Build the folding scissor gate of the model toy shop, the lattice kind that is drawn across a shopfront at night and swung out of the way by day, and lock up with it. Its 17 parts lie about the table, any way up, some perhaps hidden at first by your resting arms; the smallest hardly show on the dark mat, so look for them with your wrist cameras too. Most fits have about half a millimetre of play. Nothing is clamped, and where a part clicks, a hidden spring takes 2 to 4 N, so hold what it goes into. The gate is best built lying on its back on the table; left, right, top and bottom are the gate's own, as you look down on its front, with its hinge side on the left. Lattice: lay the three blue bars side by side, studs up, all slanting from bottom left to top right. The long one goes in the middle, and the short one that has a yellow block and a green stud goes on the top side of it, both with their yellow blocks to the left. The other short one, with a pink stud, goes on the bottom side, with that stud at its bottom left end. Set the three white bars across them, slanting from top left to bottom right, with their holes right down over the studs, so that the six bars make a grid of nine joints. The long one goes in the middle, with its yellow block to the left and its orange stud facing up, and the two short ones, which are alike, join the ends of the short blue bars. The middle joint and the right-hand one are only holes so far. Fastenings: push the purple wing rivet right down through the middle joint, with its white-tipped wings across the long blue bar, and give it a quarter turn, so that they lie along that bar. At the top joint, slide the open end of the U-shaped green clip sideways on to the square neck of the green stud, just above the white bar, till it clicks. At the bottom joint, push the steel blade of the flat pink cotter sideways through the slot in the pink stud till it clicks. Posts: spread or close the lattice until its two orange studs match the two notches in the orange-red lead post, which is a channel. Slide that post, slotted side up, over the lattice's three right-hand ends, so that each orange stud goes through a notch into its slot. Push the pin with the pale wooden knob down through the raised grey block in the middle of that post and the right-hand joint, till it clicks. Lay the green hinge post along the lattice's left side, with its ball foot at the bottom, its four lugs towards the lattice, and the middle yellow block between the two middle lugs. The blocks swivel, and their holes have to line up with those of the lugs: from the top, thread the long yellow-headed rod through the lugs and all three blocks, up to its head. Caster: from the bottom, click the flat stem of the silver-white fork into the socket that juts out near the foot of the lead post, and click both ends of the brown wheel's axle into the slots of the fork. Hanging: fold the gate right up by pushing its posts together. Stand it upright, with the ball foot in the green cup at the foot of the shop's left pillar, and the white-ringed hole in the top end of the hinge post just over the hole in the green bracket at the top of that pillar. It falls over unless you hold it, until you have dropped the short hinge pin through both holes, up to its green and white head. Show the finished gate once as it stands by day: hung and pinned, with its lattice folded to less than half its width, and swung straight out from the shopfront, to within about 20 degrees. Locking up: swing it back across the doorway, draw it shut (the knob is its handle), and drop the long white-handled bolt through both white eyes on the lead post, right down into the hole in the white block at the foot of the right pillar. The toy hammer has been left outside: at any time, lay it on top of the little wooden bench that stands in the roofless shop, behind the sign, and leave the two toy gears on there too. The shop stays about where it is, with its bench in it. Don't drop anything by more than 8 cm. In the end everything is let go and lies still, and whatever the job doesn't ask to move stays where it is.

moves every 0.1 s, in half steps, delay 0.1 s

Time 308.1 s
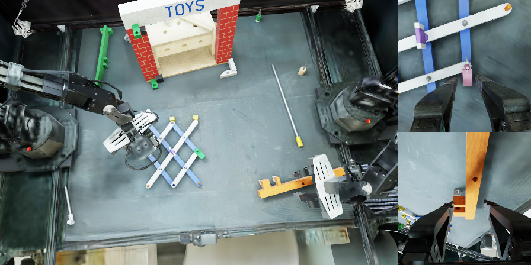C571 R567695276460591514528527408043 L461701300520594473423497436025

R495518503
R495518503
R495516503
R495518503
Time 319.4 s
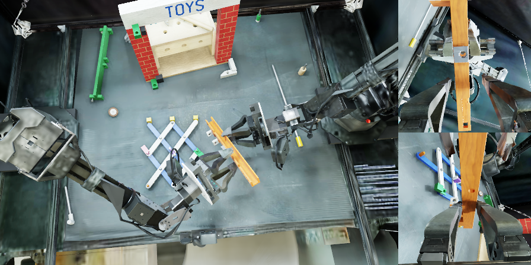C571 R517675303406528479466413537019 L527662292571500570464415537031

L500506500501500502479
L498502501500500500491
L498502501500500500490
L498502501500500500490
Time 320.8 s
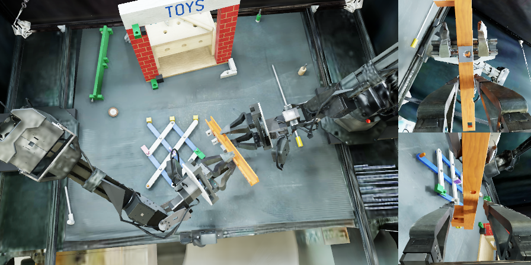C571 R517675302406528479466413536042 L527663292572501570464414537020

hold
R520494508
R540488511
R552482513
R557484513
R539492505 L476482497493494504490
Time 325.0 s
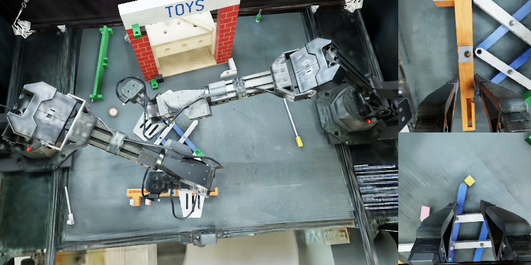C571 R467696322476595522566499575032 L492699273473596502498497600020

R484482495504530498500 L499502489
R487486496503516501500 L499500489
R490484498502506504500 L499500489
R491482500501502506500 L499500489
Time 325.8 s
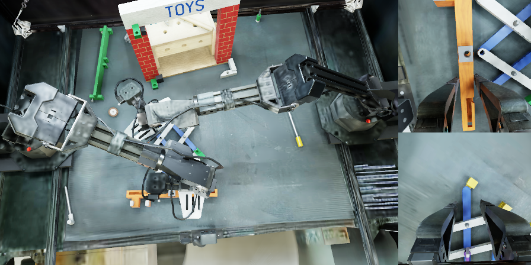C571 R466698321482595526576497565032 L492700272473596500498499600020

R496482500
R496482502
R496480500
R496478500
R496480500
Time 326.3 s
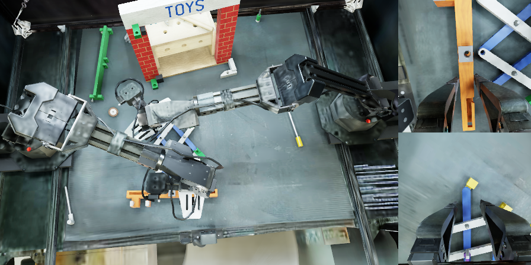C571 R466699321482595526576497565032 L492700272473596500498499600020

R497480499
R496482500
R497484499
R497484499
R497486499
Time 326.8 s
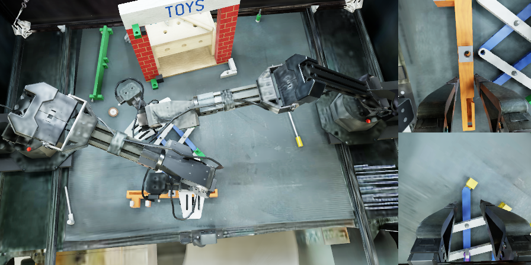C571 R465697321481595526576497565032 L492700272473596500498499600020

R497494499
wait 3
R498510501
R497520499
R499526498
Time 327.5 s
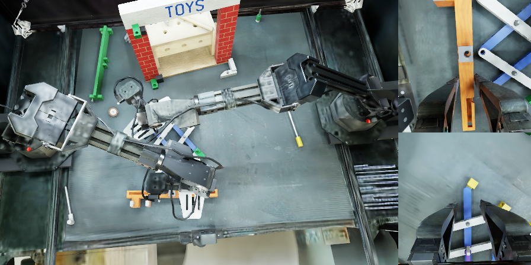C571 R465696321480594526576498565032 L492700272473596500498499600020

R502530499
R505536502
R507542501
R509546500503500494500
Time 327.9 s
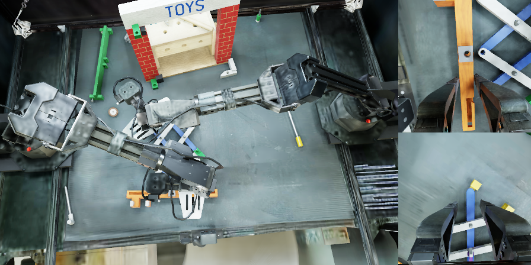C571 R464697321478594526576500565032 L492700272473596500498499600020

R510546502503500494500
R510542502503500494500
R510536502
R511534503501500493500
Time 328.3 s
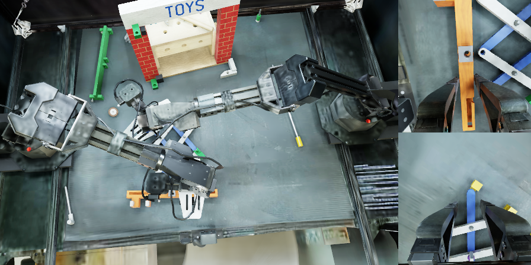C571 R464699321478594527576499565032 L492700272473596500498499600020

R510530502
R510530502501500493500
R510530502
R507524501500500496477
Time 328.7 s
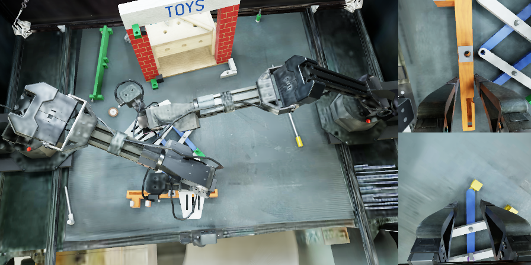C571 R464701321479594527576498565032 L492700272473596500498499600020

R505516502501500497477
R503508501499500498487
R501504502
R501504502
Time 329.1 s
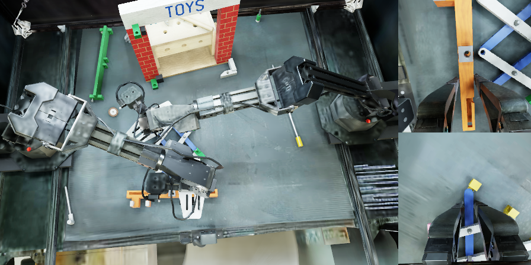C571 R465702321480594527576498565013 L492700272473596500498499600020

R501506502
R501504502500500500504
R501506502
R501504502
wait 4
R501504502
R501504502
R502504499
R502504499
hold
hold
R503502505500504500500
R506502508500508500500
R509504509500510500500
R510504511499512498500
R509504509501510497500
R506502508501508497500
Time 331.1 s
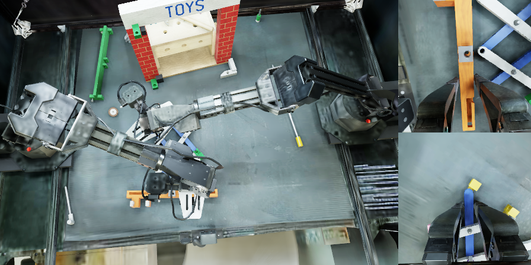C571 R465702321480594528578498562013 L492700272473596500498499600020

R505504506
R505504504
R505504504
R503504505
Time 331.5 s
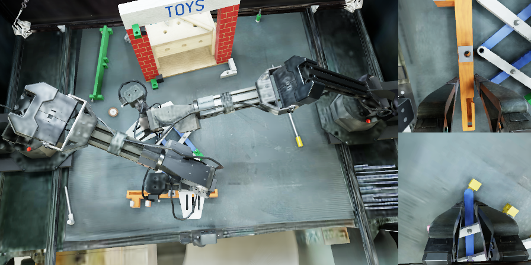C571 R466702321481594528579498561013 L492700272473596500498499600020

R502504504
R502504504
R502502504
R501504502
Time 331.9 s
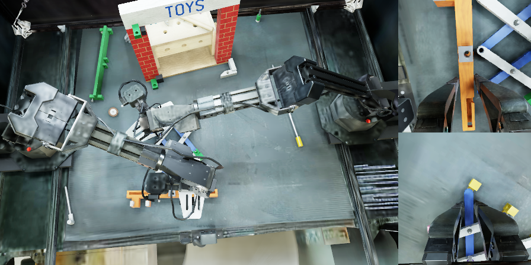C571 R466702322482594528580497560013 L492700272473596500498499600020

R502504504
R501504502
R501504502
R501504502
R501504502
R501504502
R501504502
R501504502
R501504502
R501504502 L499504503
R501504502 L500510504
R501504502 L498516505
R501504502 L494518505
R501504502 L492516506
R501504502 L492512506
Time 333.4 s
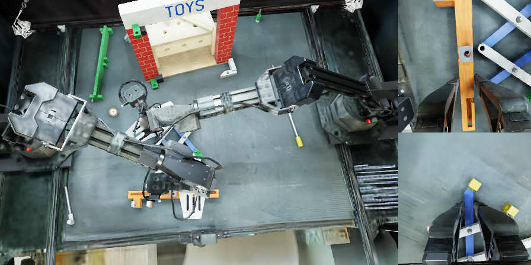C571 R466702322482594528580497560013 L493701272475597500498500600020

R501504502 L492510506
R501504502 L492512506
R501504502 L492510506
R501504502 L496508505
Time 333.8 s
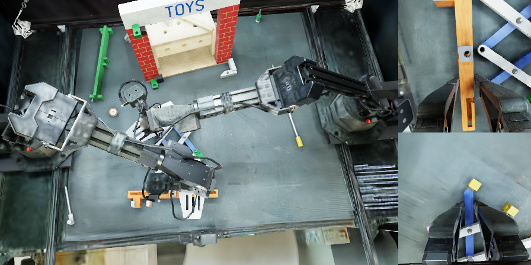C571 R466702322482594528580497560013 L492701272474597500498499600020

R501504502 L498506505
R501504502 L498504505
R501504502 L500504504
R501504502
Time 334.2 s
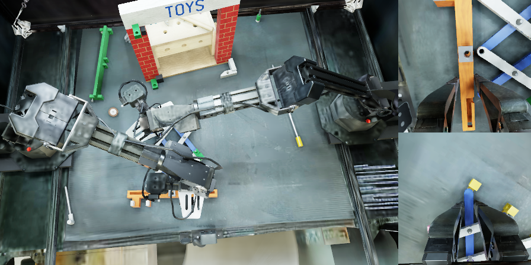C571 R466702322482594528580497560013 L492702272473596500498499600020

R501504502
R501504502
R501504502
R501504502
R501504502
R501504502
R501504502
R501504502
R501504502
R501504502
R501504502
R501504502 L498504501
R501504502 L498508501
R501504502 L499508503
R501504502 L495506503
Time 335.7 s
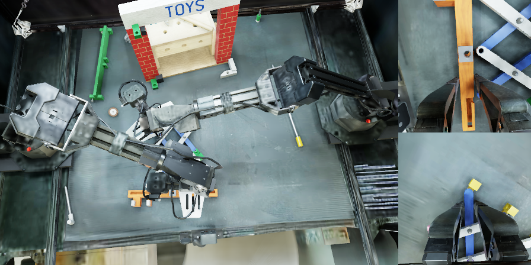C571 R466702322482594528580497560013 L492703272474597500498499600020

R501504502 L495506503
R501504502 L495506503
R501504502 L495504507
R501504502 L495504512
R501504502 L496502513
R501504502 L497502515
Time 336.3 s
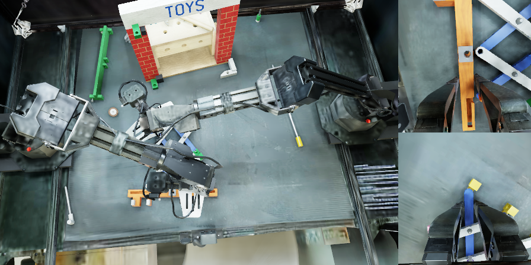C571 R466702322482594528580497560013 L492703273473596500498499600020

R501504502 L496502518
R501504502 L497500520
R501504502 L497500524
R501504502 L496500527
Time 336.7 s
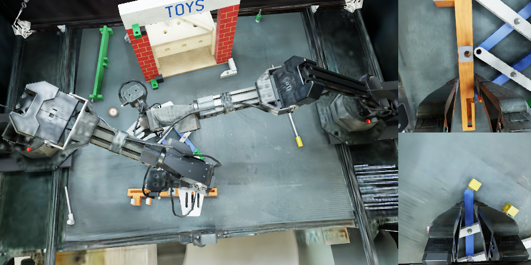C571 R466702322482594528580497560013 L492703273473596499499500600020

R501504502 L497500529
R501504502 L498498530
R501504502 L499498523
R501504502 L499498519
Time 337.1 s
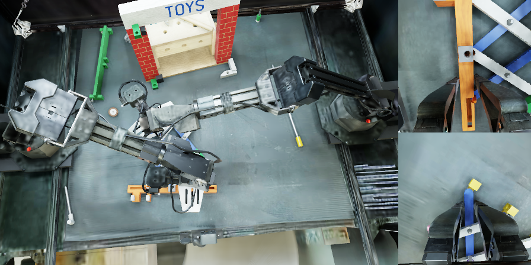C571 R466702322482594528580497560013 L491703276473596500499500600020

R501504502 L501498515
R501504502 L500498513
R501504502 L500498513
R501504502 L500498513
R501504502 L499498512
R501504502 L500498509
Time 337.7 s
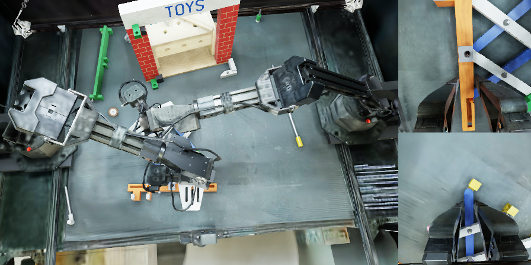C571 R466702322482594528580497560013 L491703277473596500498500600020

R501504502 L500498504
R501504502
R501504502
R501504502
R501504502
R501504502
R501504502
R501504502
R501504502
R501504502
R501504502
R502500499
R501496497
R502496499500498500514 L500498500500498500514
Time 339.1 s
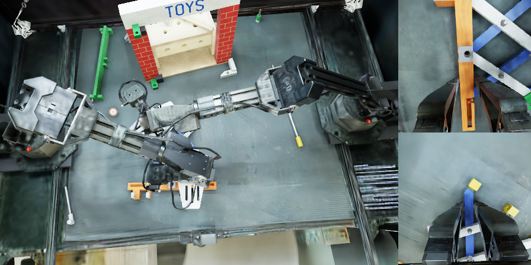C571 R466702322482594529580497560013 L491703278473596500498499600020

R499496498500498500509 L500498500500498500508
R498494496499498503505 L500500496497498499505
R494484497 L499500489
R492480497500498504500 L500498487
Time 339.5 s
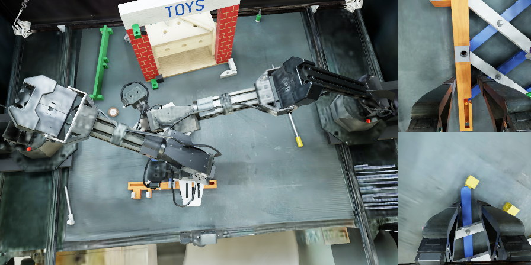C571 R467704322484595528580495560022 L491703279473596500497499600028

R492480497 L500498491
R492482497 L500498491
R489482497498498505500 L501498493
R492482497 L499500494
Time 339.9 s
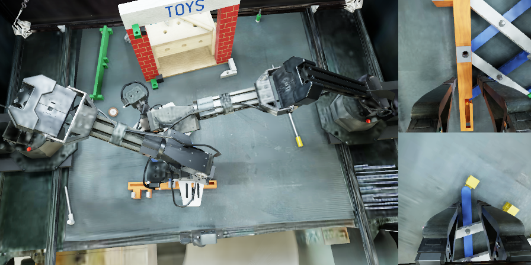C571 R467704322484595528580496560022 L491703279473596499496500600028

R495486498 L500500496
R495486498
R497490499
R500492500
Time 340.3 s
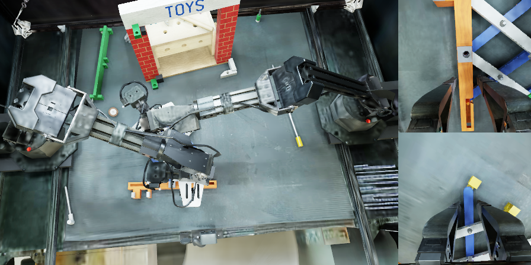C571 R467703321483594528580496561022 L491703278473596499497500600028

R498492501
R498494501
hold
hold
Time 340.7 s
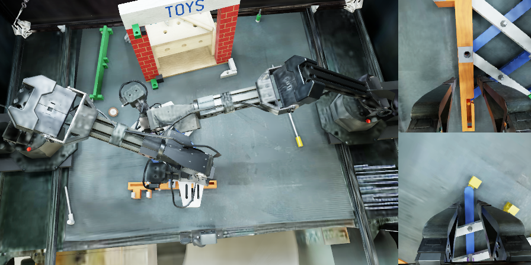C571 R466702321482594528579497561022 L491703278473596499497500600028

R500490500 L500488500
R501480502 L500478500
R498462501 L500462500
R498450501 L503452501
R524454512502504499500 L505460502503490496500
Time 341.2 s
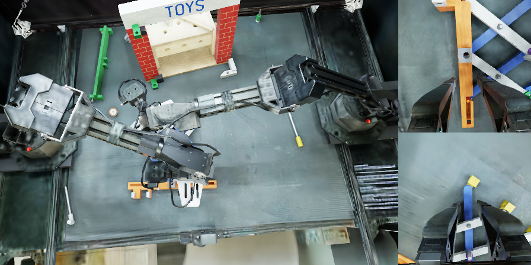C571 R467697321483594528579497561022 L491698278472596499497500600028

R552464522502506495500 L505476504506480495500
R572470530500508491500 L504488507505476493500
R554486526501508493500 L501494506504484495500
R555488523499508494500 L497496508503482496500
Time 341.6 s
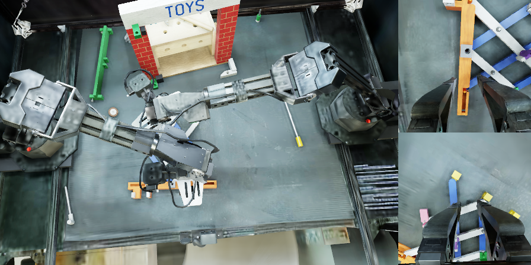C571 R475690325486595528581494559022 L491695279476597499485498599028

R567490524500508491500 L497498511504478495500
R576486525499508489500 L498498513505474493500
R556492520500508491500 L498500510503482496500
R559496521500508491500 L498500510503480496500
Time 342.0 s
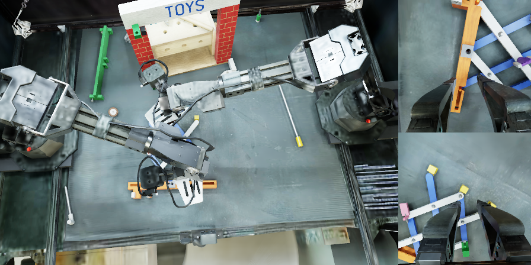C571 R486686329491595528582491556022 L491694279480598498472496596028

R568494523499508489500 L499500512503476496500
R579488526498508488500 L500498513504472495500
R559496521498508492500 L498500514503480496500
R560498520499508489500 L499500516503480496500
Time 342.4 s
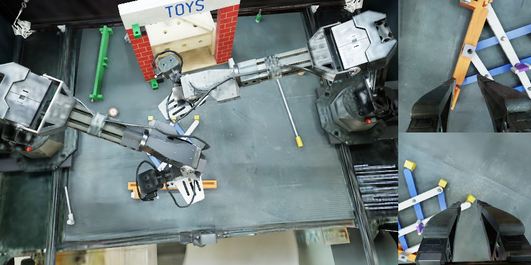C571 R496682333495596528584489553022 L490693280483598497459496591028

R570498522498508488500 L500500518503476496500
R581492525497510486500 L501500520504470495500
R559498521499506489500 L500500518503480496500
R560500520499506489500 L500500518503480496500
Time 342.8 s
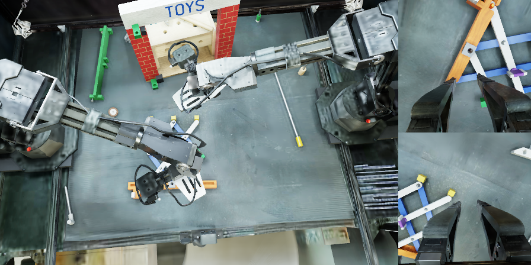C571 R507678336500596526586486550022 L490692281486599496447496585028

R570498522498506488500 L500500518503476496500
R583496524497508486500 L501500520502470495500
R560502520498506488500 L502502517501478497500
R560502520498506488500 L502502517501478497500
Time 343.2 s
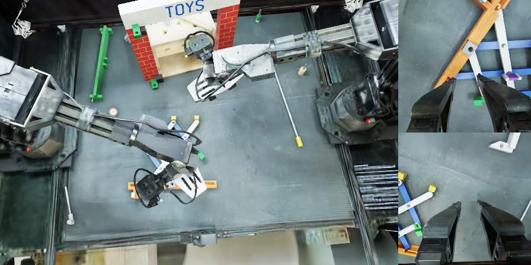C571 R517674340504597525587484547022 L490691282489599495436497577028

R571502519495506487500 L500502518501476497500
R583496524494506485500 L501500520502472495500
R560502520497506486500 L500502518501480497500
R561504518497506486500 L502502517501478497500
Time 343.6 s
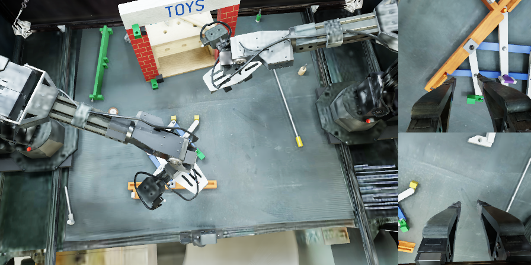C571 R528671344509597523587482545022 L490691282493600495426498567028

R568504518495506487500 L503502519500474496500
R581498525494508485500 L503500519500470496500
R560504520497506486500 L503502519501480497500
R561504518495506487500 L502504517501480497500
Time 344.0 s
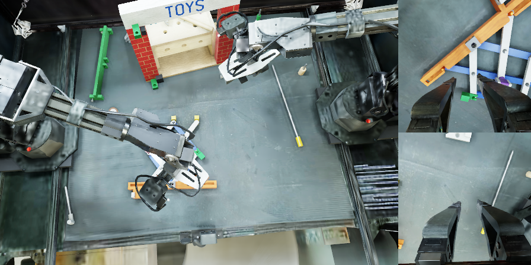C571 R539667348513597520588480542022 L490690283496600494417500556028

R570502518494506485500 L503504519500474496500
R581496525493508483500 L503502519499470494500
R559506519494506485500 L503502519500478496500
R558506517494506485500 L503504519501480497500
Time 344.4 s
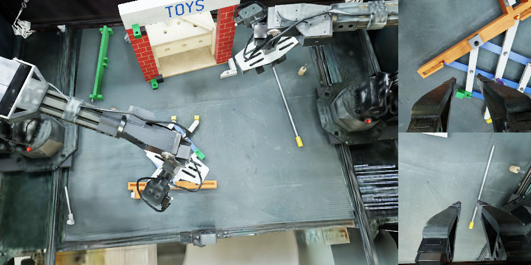C571 R549664351517597517589478540022 L490690284500600493410503544028

R567502517494504485500 L502504517499476498500
R579496522492506484500 L503502519498470496500
R558504515494506488500 L502504517498478496500
R558506517493508486500 L503504519498478496500
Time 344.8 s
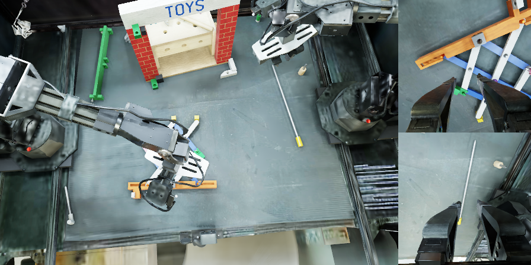C571 R560660355520597514589476538022 L490689285503600492405506531028

R566504518492506484500 L503502519498476496500
R580500524491508482500 L503502519498470496500
R558506515492506484500 L504504516498478496500
R556518516490506485500 L504506516498478496505
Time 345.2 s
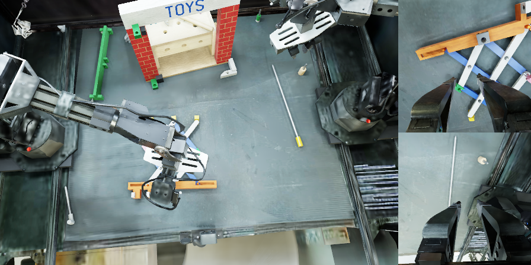C571 R571657358523597510590475536022 L490688286507599491402508518028

R563526521487508484500 L505504518498474496505
R577530530484510482500 L504504521497470495500
R567546528472502481507 L506502524496464493500
R555564523463490481507 L508500523494458492500
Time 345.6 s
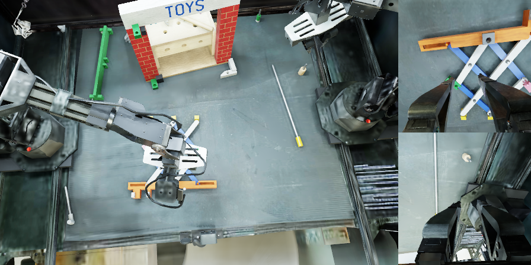C571 R582659363528596503589473537024 L491688287512599491401512501032

R536582517459486486513 L508502525495458494500
R524594515457488486510 L508502525495460494500
R515582510465492489506 L506504520495470496500
R513584507467494493507 L506502520495472494500
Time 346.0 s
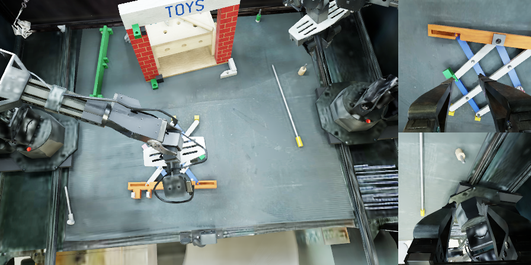C571 R587670367532594487584478550037 L492687289517598490404515478032

R509592504465494493506 L507502521495472494500
R509594504463494494500 L507504521495470494500
R509596504463494499500 L506504520495470496506
R510596502464496501500 L507504519495470494506
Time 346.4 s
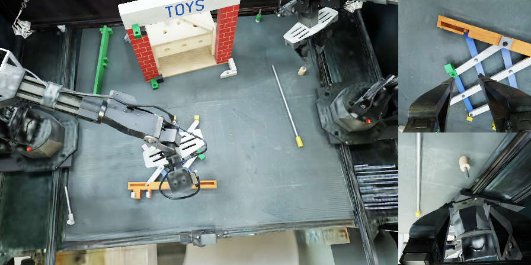C571 R587683369531591474581489558042 L493687290522597490409517461035

R511590499466498500500 L506504520495472496500
R511568494474500498500 L506506520496480497500
R508542489482500496500 L507504521494474497500
R507526487488502495500 L508502523490464494500
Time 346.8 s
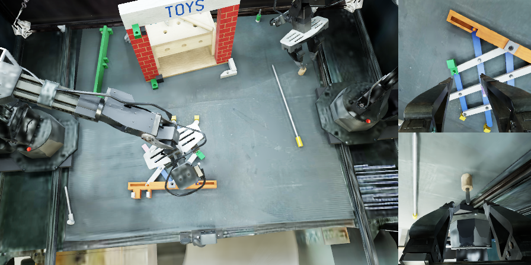C571 R587693371530589464580497560042 L494686291526596490416518448038

R507520487490502494500 L508502525488458490500
R507518487490500494500 L508502525488456490500
R507516487490500494500 L508502525486458491500
R507516487491502496500 L508502525486458491500
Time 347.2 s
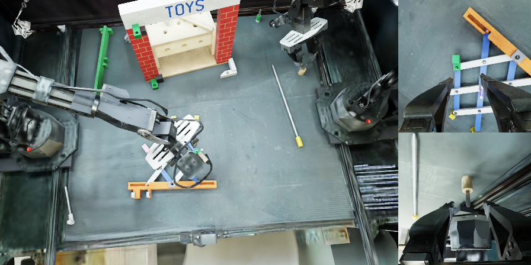C571 R588694370530588463580498560042 L495685293534594490434516427038

R505512488494502497500 L509504527486456491500
R505508493 L508502525486458491500
R503506494 L508502525485458492500
R503502496 L509502527484458490500
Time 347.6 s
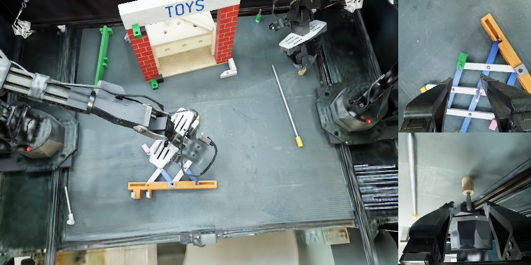C571 R588695369531587461580498560042 L497684295541591491456511411038

L510502528484458490500
L509502527484460490500
L509502527484460490500
L509502527482460491500
